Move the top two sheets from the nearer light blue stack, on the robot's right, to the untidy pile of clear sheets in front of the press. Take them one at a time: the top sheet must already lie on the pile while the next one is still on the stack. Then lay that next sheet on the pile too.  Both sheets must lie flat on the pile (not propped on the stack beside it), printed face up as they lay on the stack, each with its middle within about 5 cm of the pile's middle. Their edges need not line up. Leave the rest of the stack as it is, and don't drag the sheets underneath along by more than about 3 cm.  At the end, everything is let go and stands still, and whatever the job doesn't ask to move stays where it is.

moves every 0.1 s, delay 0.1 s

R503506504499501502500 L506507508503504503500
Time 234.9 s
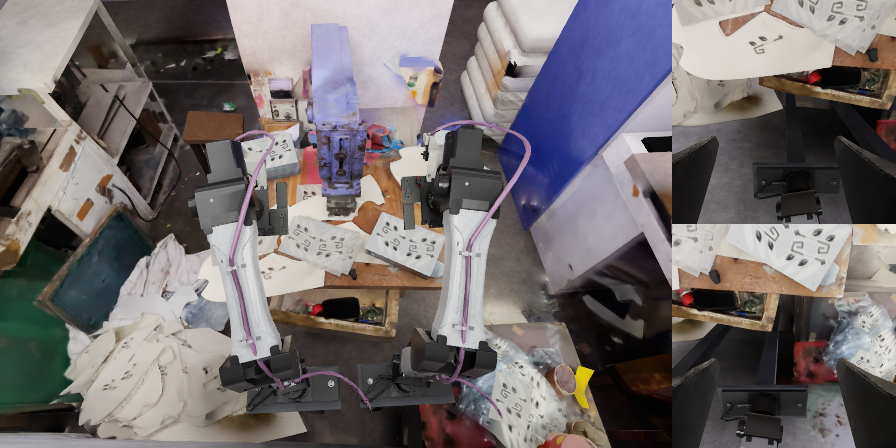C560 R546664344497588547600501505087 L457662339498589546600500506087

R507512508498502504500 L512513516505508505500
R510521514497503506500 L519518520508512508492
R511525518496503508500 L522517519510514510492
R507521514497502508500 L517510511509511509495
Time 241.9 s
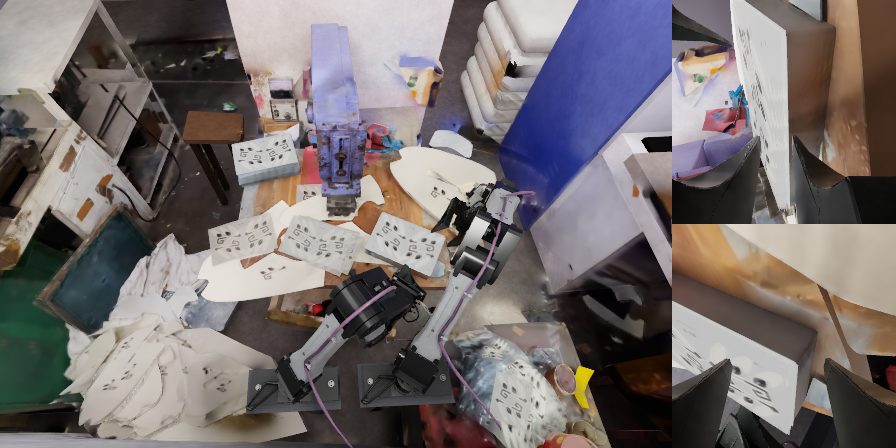C560 R575743376452584524575553461068 L547739348558535574482594470023

R498509495 L508498506
R498507495 L507496506
R498505495 L505494506
R498504496 L505494506
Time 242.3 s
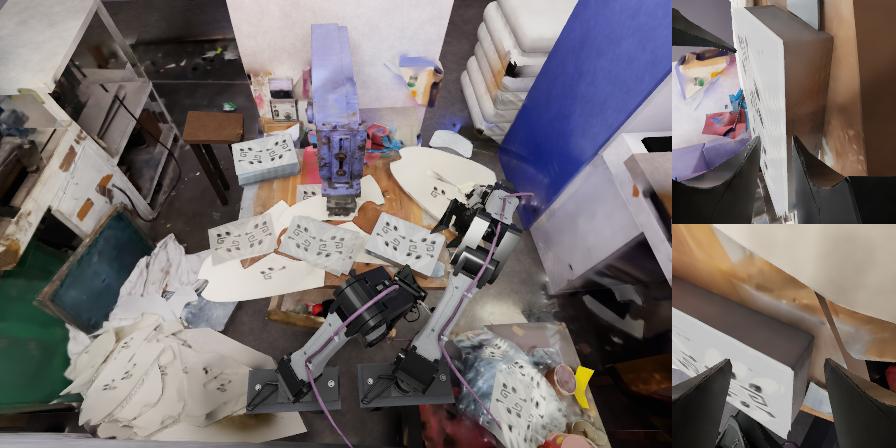C560 R575744376452584524575554461068 L549740348559534573483594470023

R498504496 L504494506
R498503496 L504494506
R498503496 L503496504
R499502497 L501498502
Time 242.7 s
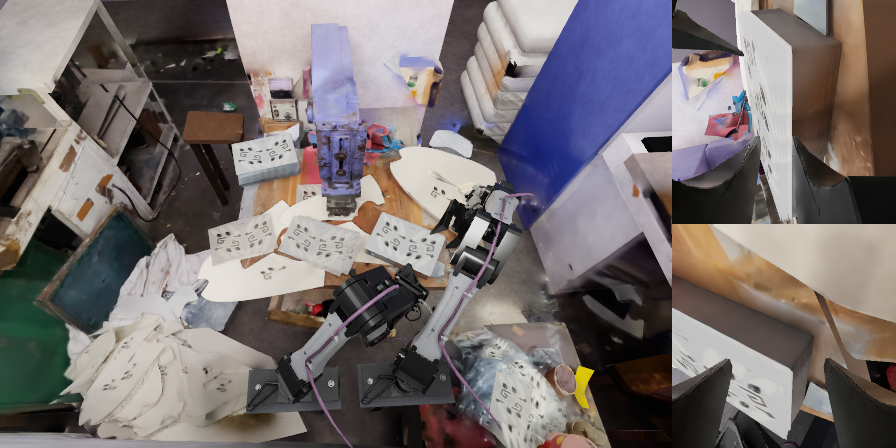C560 R575745376451584523574554460068 L550739349560533573484594471023

L500499501
L500499501
hold
R498502494
R495503489
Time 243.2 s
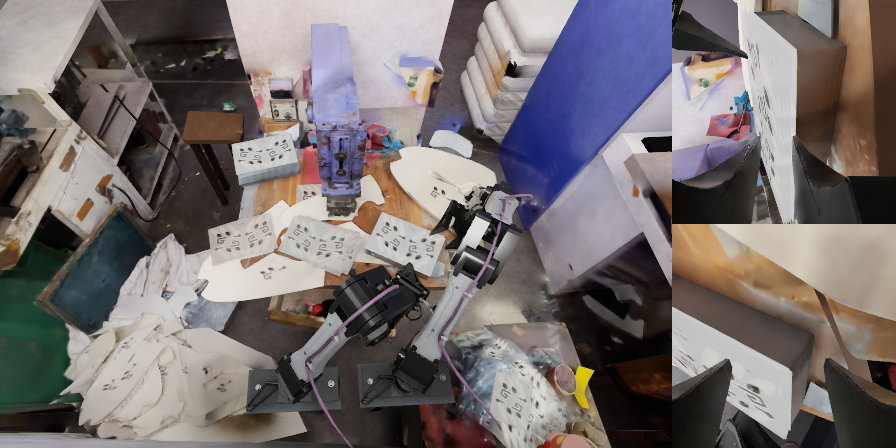C560 R574745375450583523573555460068 L550739349560532573484595472023

R493502484
R494500481498499495500
R496500480497498494500
R497500479497498494500
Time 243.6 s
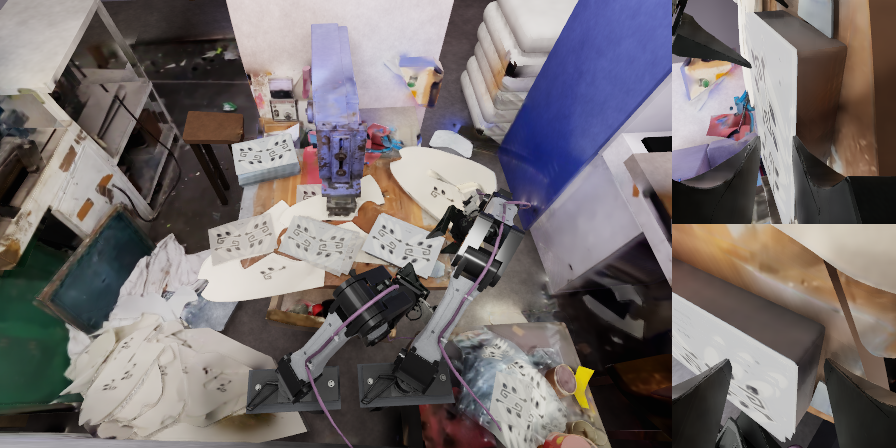C560 R570746372446580526570559461068 L550739349560532573484595472023

R497500480497498493500
R497500479497498493500
R498500480497498493500
R498500481497498494500
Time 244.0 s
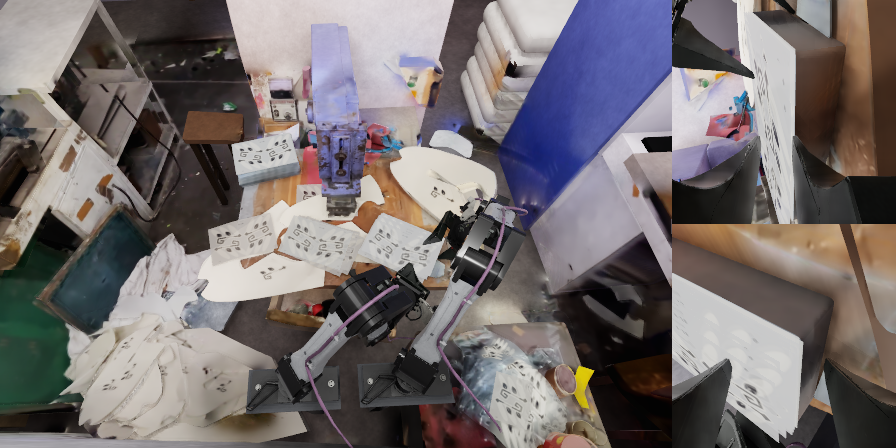C560 R568746368447580526570560461068 L550739349560532573484595471023

R500500483497498493500
R502500487497498493500
R503500488497498493500
R503500488497498493500
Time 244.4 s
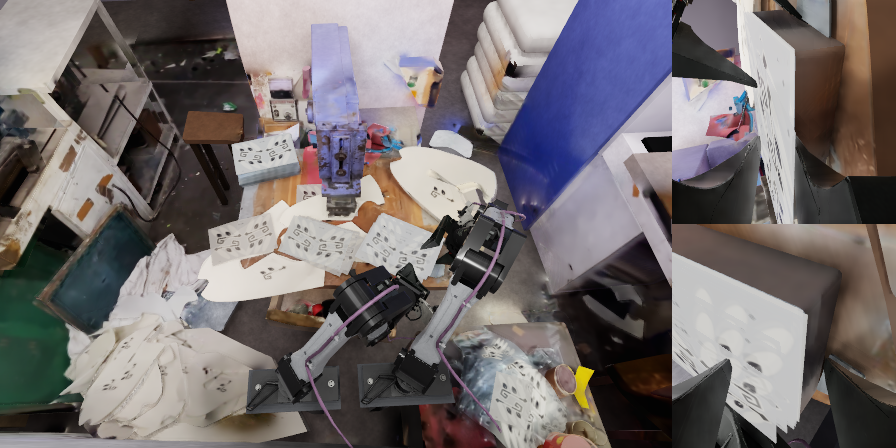C560 R566746364446580526570560461068 L550739349560532573484595471023

R502500485497498493500
R500501483496498494500
R501501485496498494500
R503501489496498494500
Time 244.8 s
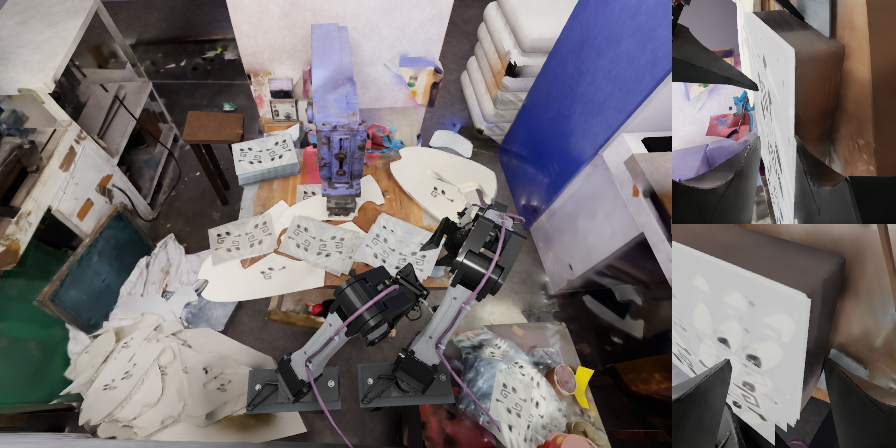C560 R565745362447580527570560461068 L550739349560532573484594471023

R505501491496498494500
R505501492497498494500
R505501492497498493500
R505501492497498494500
R506501493497498494500
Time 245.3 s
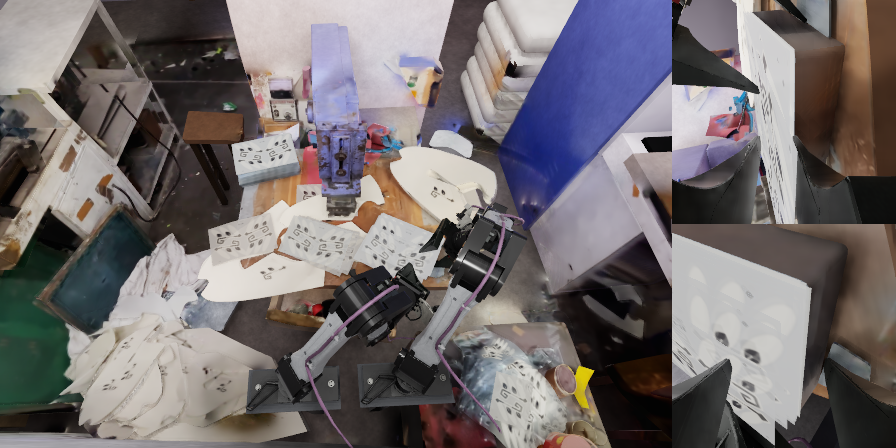C560 R564745361447581526570559461068 L550739349560532573484594471023

R506501495497498494500
R506502497498498494500
R506502497498499495500
R506502497498499495500
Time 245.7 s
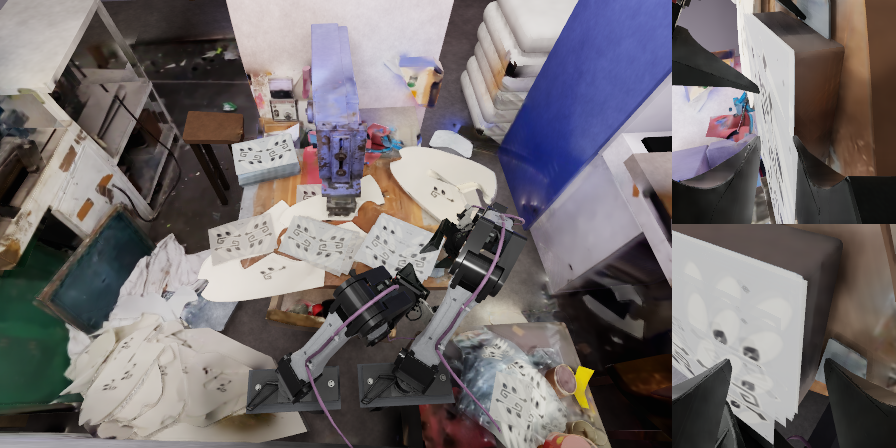C560 R565745360448582525571558461068 L550739349560532573484594471023

R505502497499499496500
R504502497499499497500
R503502497498499497500
R502502498498499497500
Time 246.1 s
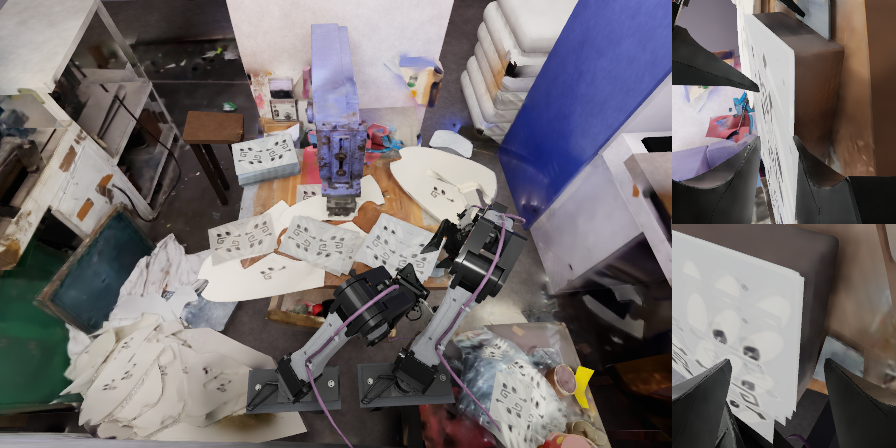C560 R565745360449582525572557460068 L550739349560532573484594471023

R504502505499499497500
R505502512499499497500
R506502513499500497500
R504503512 L497499496
R501503510 L496499493
R500503509 L493500491
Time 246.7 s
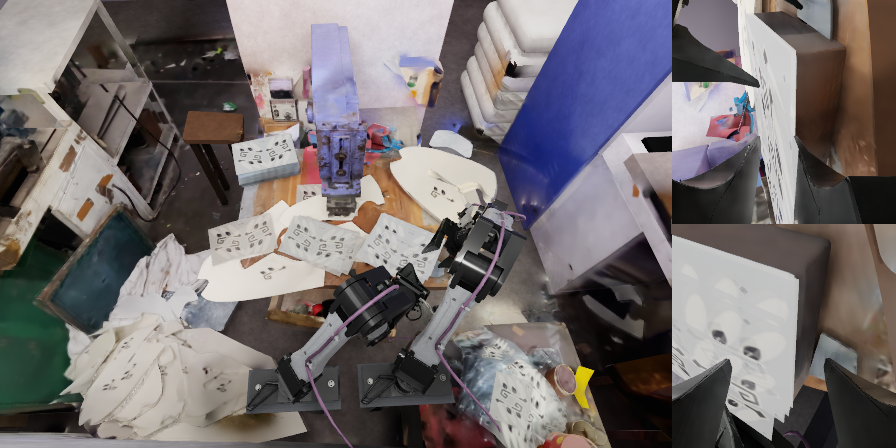C560 R566745360451584523574554460068 L550739349560532573485595472023

R500503509 L491501489
R499503507 L491501488
R498503506 L492502487
R497503504 L492502487
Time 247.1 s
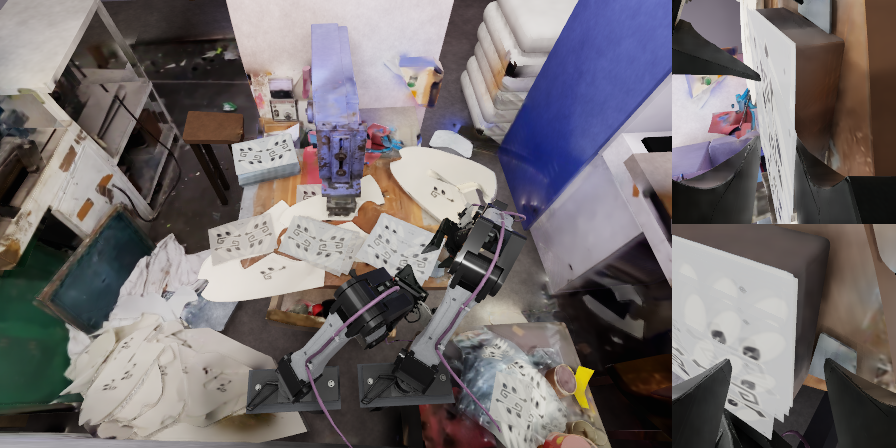C560 R566745360452585522575553460068 L549738348560531574485595472023

R496503503 L493502488
R496502503 L494501491
R496502504 L496500493
R497502504 L497500494
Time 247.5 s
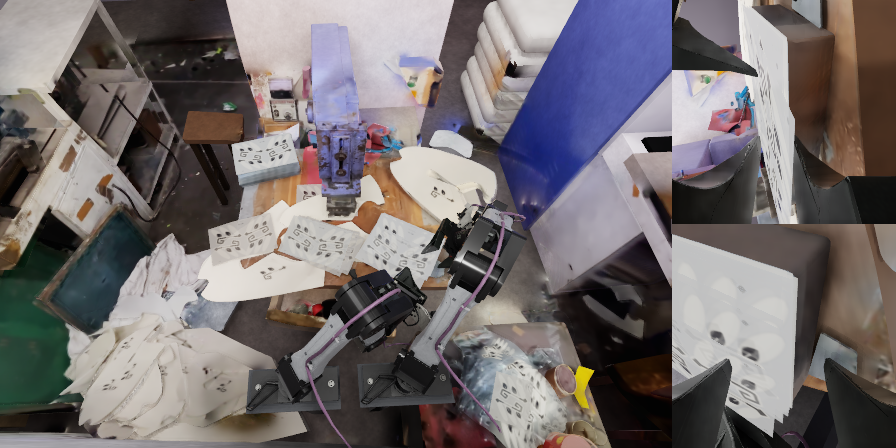C560 R566745360451584522574553460068 L548739346559531574484595473023

R497502504 L497500494
R497502504 L497500494
R497502504 L498499495
R497502504 L499499497
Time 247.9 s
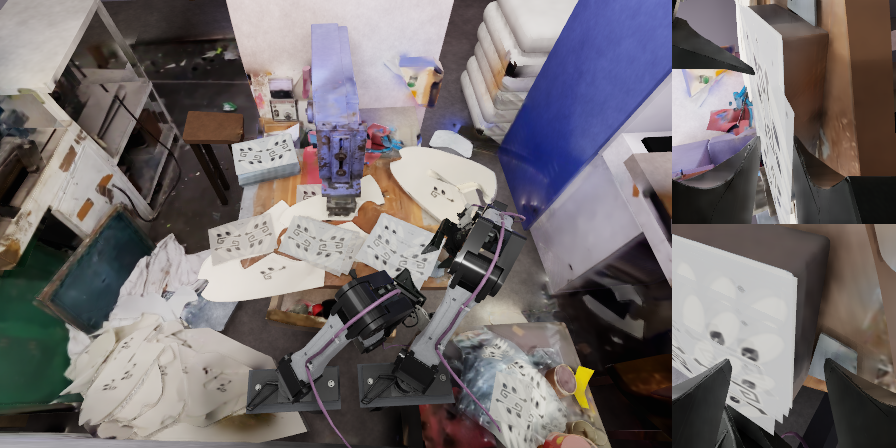C560 R566745360451584522574553460068 L547739345559532574484595472023

R497502504
R497501504
R497501504
R499499503 L501496500
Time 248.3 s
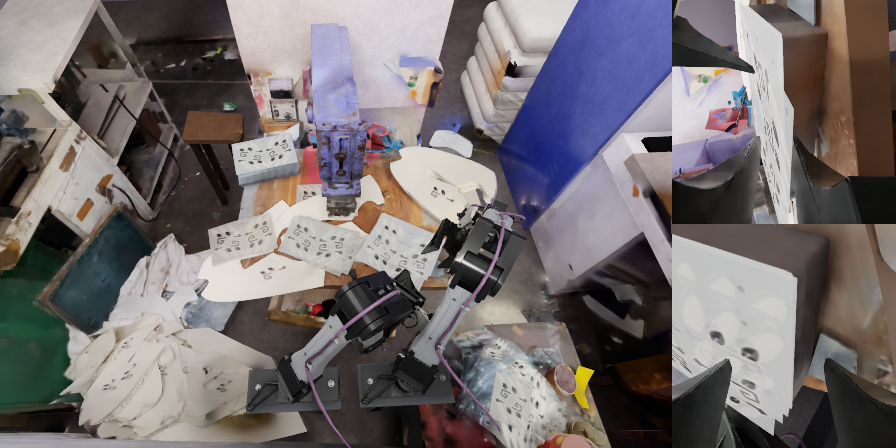C560 R566745360451584522574553460068 L547739345560532574484595471023

R501496501 L501492500
R501486502 L500489500500500500491
R500477502 L500488499500500500491
R501471505 L499486499500500501481
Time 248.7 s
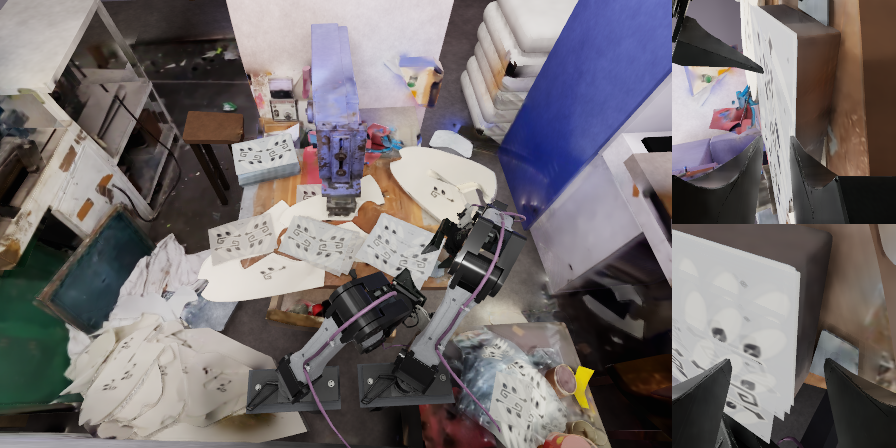C560 R566744359451585521574553459068 L547736344560531574485595472017

R503465511505500500500 L497487498499500502485
R508467524508501500500 L496482498
R511471532509501500500 L496478499
R510476533509502500500 L497481499
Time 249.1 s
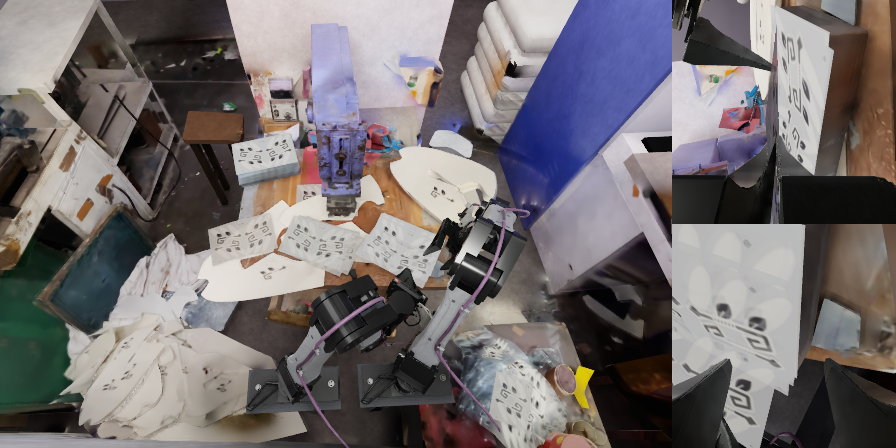C560 R567739357452586516576550458068 L547728344560531573485595472000

R507485530507502502500 L497487499
R504493527505502504500 L497494499
R503496525504503505500 L497496499
R501496524504503506500 L497499499
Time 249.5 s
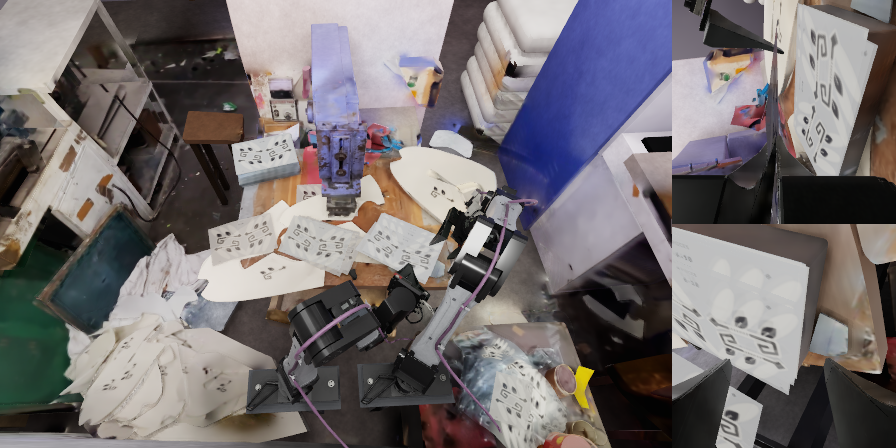C560 R571736362456587520578549460068 L547722343561530573486595473001

R501494523504503506500 L498501499
R500493523504503505500 L498501499
R499493523505503505500 L498502500
R499493522505503505500 L498500500
